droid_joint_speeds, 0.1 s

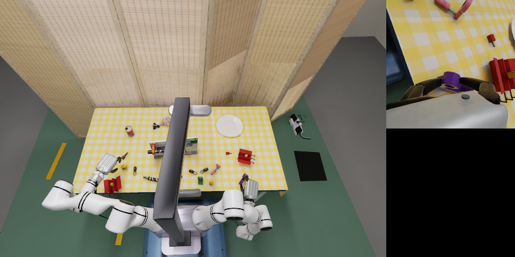R joints -6 -108 -10 -55 -73 105 11, 240 -392 48, 62 33 -71, 77 -38 51, 27, tips -7 75 133, -5 125 140, -14 89 85, -32 88 81, -51 93 79. L joints -24 -52 16 -92 95 82 2, 329 374 193, 19 -32 -93, 87 -39 31, 31, tips 13 69 134, 16 122 140, 20 86 84, 37 87 77, 56 94 73. Camera -163 -44 1365, 53 -3 -85, -5 -100 1

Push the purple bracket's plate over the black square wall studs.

[0.22, 0.66, -0.11, -1.10, -0.24, 0.31, -0.53, 1.00, 0.000, 0.000, 0.000, 0.000, 0.000, 0.000, 0.000, 0.000, 0.000, 0.000, 0.000, 0.000, 0.000, 0.000, 0.000, 0.00, 0.00, 0.00, 0.00, 0.00, 0.00, 0.00, 0.64, 0.000, 0.000, 0.000, 0.000, 0.000, 0.000, 0.000, 0.000, 0.000, 0.000, 0.000, 0.000, 0.000, 0.000, 0.000]
